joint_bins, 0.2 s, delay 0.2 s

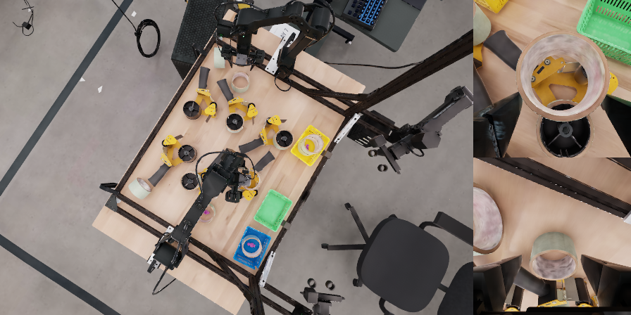R joints -73 78 46 -60 -18 -95, 172 -352 76, -12 30 -95, -93 -37 0, 79. L joints -1 103 79 -50 28 60, -91 75 126, -48 -23 -85, -42 91 -1, 77. Camera -53 80 1090, 4 -7 -100, -86 -51 0

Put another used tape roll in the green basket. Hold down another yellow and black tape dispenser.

127 127 127 129 127 126 254 102 134 132 130 129 128 119
